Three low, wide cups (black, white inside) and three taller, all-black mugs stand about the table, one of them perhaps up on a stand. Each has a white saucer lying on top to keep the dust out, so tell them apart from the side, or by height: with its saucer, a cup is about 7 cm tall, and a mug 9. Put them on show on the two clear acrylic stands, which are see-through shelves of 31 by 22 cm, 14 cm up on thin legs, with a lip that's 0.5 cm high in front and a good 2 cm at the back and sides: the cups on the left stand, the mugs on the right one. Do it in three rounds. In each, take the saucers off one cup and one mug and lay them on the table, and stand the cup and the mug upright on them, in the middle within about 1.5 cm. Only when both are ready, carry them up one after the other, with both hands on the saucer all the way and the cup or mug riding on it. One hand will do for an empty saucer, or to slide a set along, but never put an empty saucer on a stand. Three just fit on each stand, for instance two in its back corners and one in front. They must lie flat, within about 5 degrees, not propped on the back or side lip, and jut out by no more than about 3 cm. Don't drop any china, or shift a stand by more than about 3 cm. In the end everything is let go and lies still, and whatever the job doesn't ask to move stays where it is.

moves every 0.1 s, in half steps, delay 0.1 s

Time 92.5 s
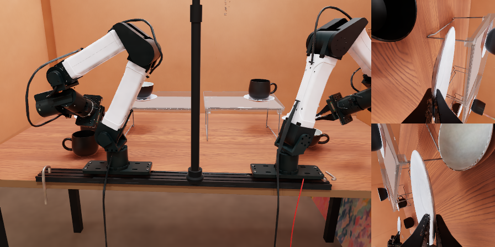C518 R611573499442554561538584461005 L432573493528557577519418554005

R435508484506506496497 L577510519498532496496
R433514491504506498497 L576508521500530494496
R432516497504506500497 L576508521499528492496
R428516501504504502497 L577508519497526488496
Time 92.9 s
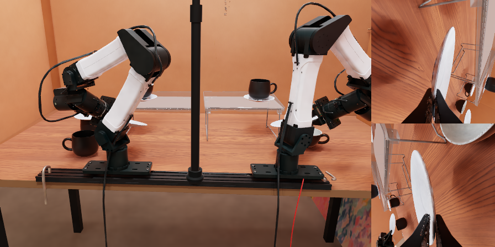C518 R600577495446558561544581461005 L446576496543560567534420549005

R426518507502504506497 L579510519497524486496
R427518511503504508497 L579510517495524484496
R427516517503506510497 L581514512491524483496
R425514519503506514497 L579518511489526481496
